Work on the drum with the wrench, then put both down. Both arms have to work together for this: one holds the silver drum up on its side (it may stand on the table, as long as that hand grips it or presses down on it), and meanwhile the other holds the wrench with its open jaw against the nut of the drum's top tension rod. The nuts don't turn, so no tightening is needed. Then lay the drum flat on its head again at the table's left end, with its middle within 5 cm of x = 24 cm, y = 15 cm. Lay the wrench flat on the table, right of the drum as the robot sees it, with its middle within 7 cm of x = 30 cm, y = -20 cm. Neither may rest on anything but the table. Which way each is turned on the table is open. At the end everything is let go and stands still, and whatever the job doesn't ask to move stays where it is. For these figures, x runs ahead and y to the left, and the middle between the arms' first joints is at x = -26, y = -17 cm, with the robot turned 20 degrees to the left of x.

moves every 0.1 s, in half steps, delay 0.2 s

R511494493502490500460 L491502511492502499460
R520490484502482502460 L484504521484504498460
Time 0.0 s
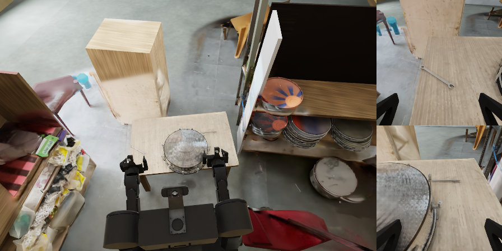C555 R530795404487536592599502513092e555808289 L418795393489537592599499512092e420808277

R542490478502474498460 L468496539478504502460
R549490473504468498471 L460500544472504501476
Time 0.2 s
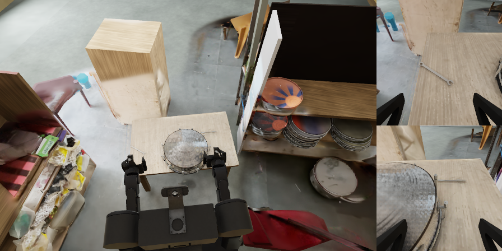C555 R530795403481535591598503519065e559807289 L417796394491542590599499510064e418808280

R538504478505470494487 L455500548472504499492
R522520482502470496500 L453506548470504501500
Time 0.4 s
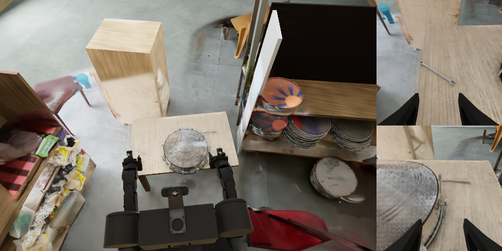C555 R533793400468533589594504533039e569804287 L415796398493552585600501507041e413806287

R507532487500466502500 L453508548468504501500
R511538487498466500500 L455508548468506499500
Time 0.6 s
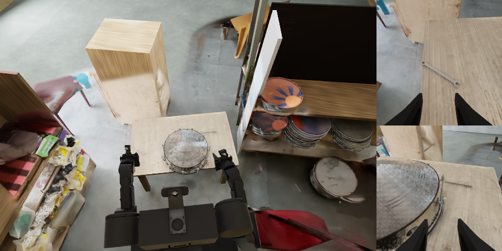C555 R533793398457530585589502545035e578800286 L411797403495562579600502505040e408804295

R515540489498468498500 L457508548470506499500
R509538489498468500500 L455510546468504501500
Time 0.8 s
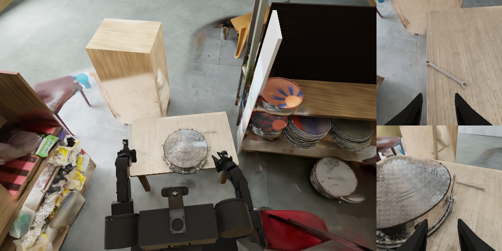C555 R534795396443528577581501559035e586795287 L406797408497572569600502502040e403799305

R503538490498466500500 L461514547466506501500
R503536492498468500500 L468512545470506499500e451442568
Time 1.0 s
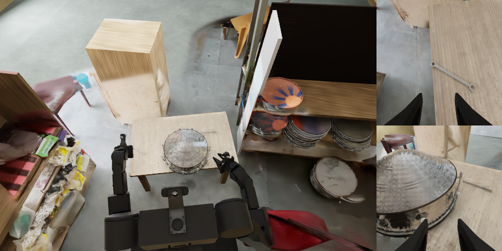C555 R533799393433528569572501569035e591792289 L401797412498580560600503500040e399795313

R508522503498482500500 L477512528480502498500e458456540
R506518503498486500500 L474514518480502502500
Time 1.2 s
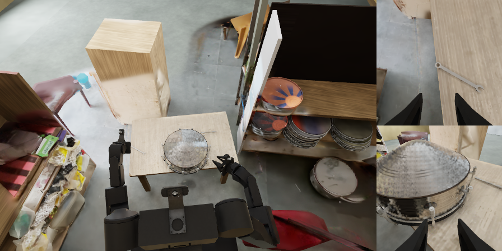C555 R533801392427528562565500576035e594789291 L400797416501584554600501497040e395791317

R497516494500482502500 L484516517480504500500
R502516500500486500500 L484510523484502500500
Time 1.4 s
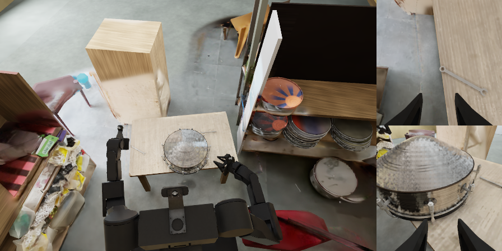C555 R533802391422527557559501581035e596788294 L397798418500588547600502496040e392787322

R506514503498490498500 L484502519488502499500e469460527
R502512500498490500500 L489508513488502499500e466462519
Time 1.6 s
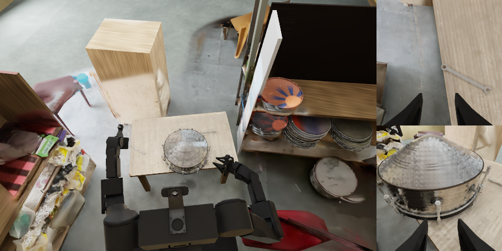C555 R533803391420527554556500583035e597787295 L396798420500590544600502495040e391784324

R500508500500490500500 L481510508487500505500
R504510502500492498500 L489506511490500501500
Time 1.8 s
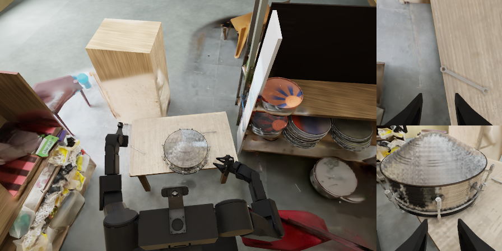C555 R533804391418527550552500585035e598786297 L395798421502592540600501493040e388781327

R502508500500492500500 L493506511490502499500
R502508500500492500500 L493506511492502497500e476466516
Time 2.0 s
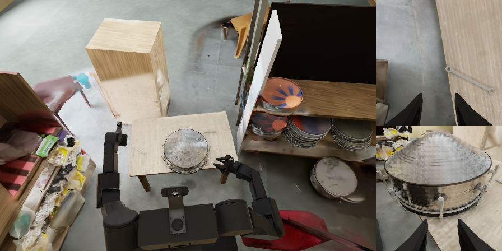C555 R533805390416527548549500587035e598785298 L394799422501593537600502494040e387778328

R502508502 L493506507e477472508
R504504504 L484504498497498506500
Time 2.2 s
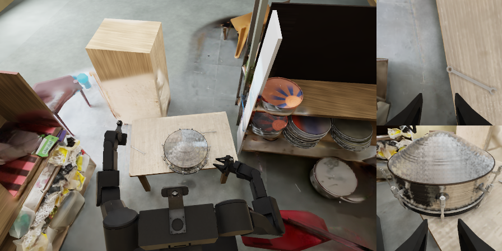C555 R532805390415526545547500589035e599785299 L395799424504594535600498492040e385776330

R504502502 L496504500
hold
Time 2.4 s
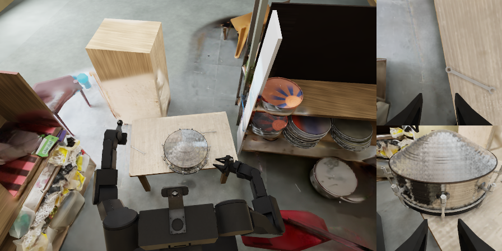C555 R533805390415527545546500589035e599785299 L393799423502594533600500492040e384774330

R502502502
hold
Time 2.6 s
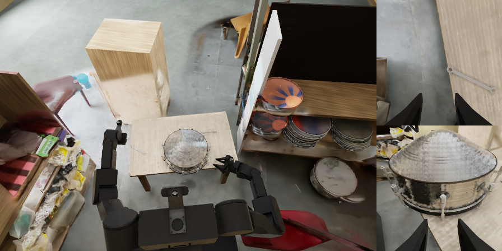C555 R533806390415527545546500589035e599785300 L393799423502594533600500492040e384774330

hold
hold
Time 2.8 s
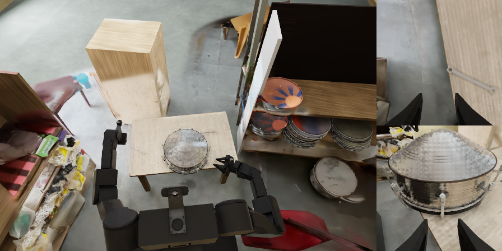C555 R533806390415527545546500589035e599785300 L393799424502594534600500492040e384774330

hold
R496502502 L500506498496490498500
R491502505 L498508498492480497500
R487504507 L506512501488474495500
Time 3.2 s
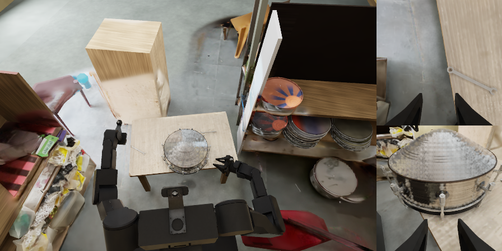C555 R533806391415527544546500589035e599785300 L391799423500595532600501499040e384774330

R483504508 L514512503489470493500e508486523
R481506508 L513506507489468491500e490466525
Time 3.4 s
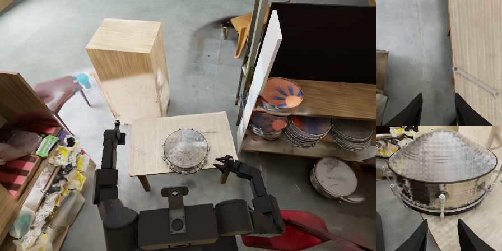C555 R532806391415527544546499589035e599785301 L391801423498596528599499511040e386774332

R477506508 L502504504486470497500
R477508506 L490506501486468499500
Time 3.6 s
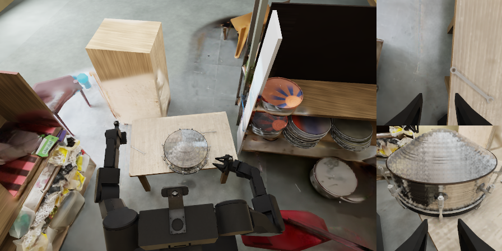C555 R531806392415527544546499589035e598785302 L393802423499597525598496520040e385772334

R477508506 L492510499486468499500
R477506508 L494510497486468499500
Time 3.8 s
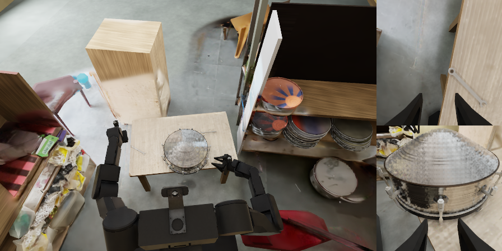C555 R530806393415527544546499589035e597786302 L392803424498598521594495533040e384768337

R477506508 L494510497486468497500
R477506508 L490508499486468497500
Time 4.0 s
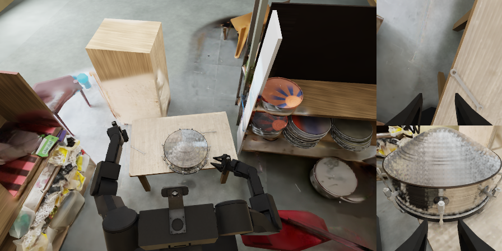C555 R528807393415527544546499589035e596787303 L393804423497599516589495545040e384765339

R477506506 L492508499486468497500
R482504504 L498504502492482499500
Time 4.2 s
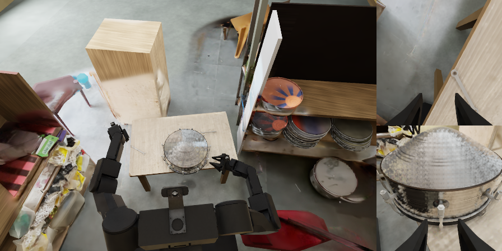C555 R527807394415527544546499589035e595787304 L392805423497599511583496556040e384761342

R483504504498502502500 L502504502492484497500
R483506506 L510510501491476493500e513472527
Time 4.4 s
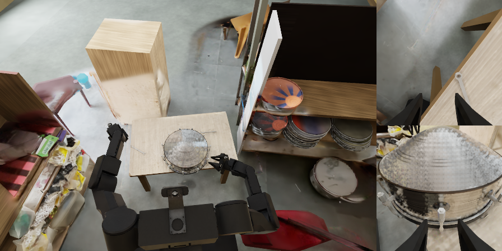C555 R526808395414527544546499589035e594788305 L389805423496600508577498563040e384759344

R482502504 L510506505492482497500e511468527
R482502502 L501500506492484501500
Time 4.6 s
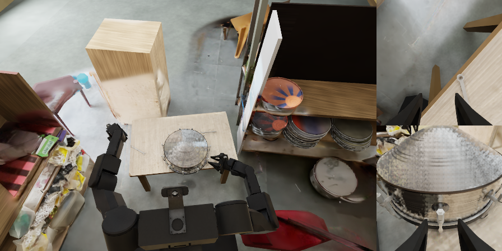C555 R525808395415528545547500588035e593789305 L390807422499600504570498572040e385755347

R486504503 L506504503490480495500
R488504501 L510506503494488495500
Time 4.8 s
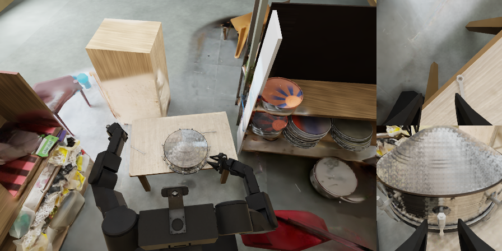C555 R524808396415527545547500588035e593789305 L389807423498600502566500575040e386754348

R490502501 L512502503
R492500501 L510498503e501490506
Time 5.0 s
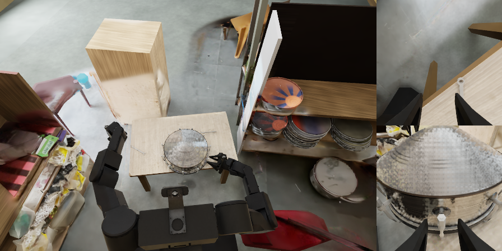C555 R524808396415527545547500589035e593789305 L389807423499600500562501578040e387753349

R492500501 L510498503e501490506
R492500499 L502494504
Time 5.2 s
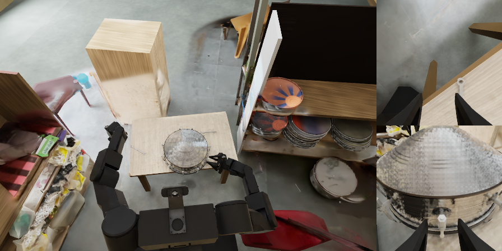C555 R523808396415527545547500588035e592789306 L391808422502600499562500579040e388753350

L500494504
L504496504
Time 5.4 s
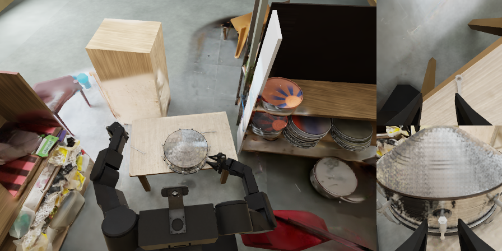C555 R523808396415527545547500588035e592790306 L391808423500600499562501578040e388752350

L504498502
hold
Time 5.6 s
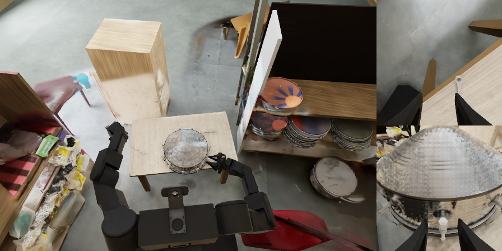C555 R523809396415527545547500588035e592790306 L391808423500600499562500578040e388752350

hold
hold
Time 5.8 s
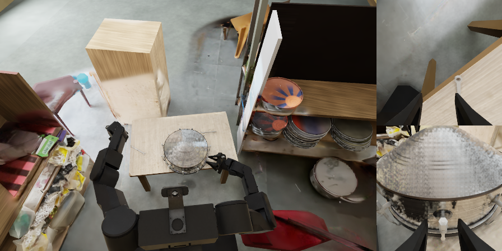C555 R523809396415527545547500588035e592790306 L391807423500600499562500578040e388752350

hold
R500500500502500500465 L500500500500500500505
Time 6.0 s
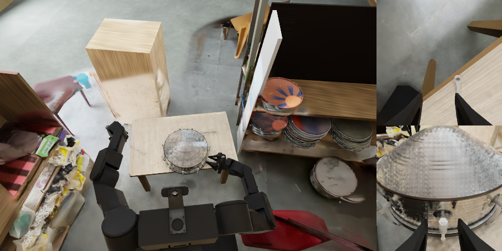C555 R523809396415527545547500588035e592790306 L391807423501600499562500578040e388752350

R500500500500500500465 L500500500500500500505
R500498500500500502480
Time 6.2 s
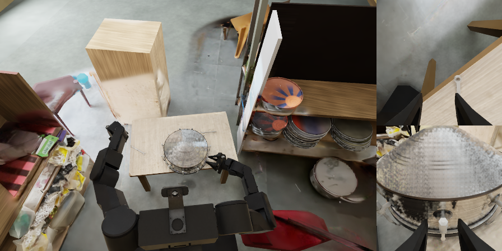C555 R523809396415528545547500588020e592790306 L391807423500600499562500578041e388752350

R500496500500500502492 Le498488504
R492478501497502494492 Le496484504
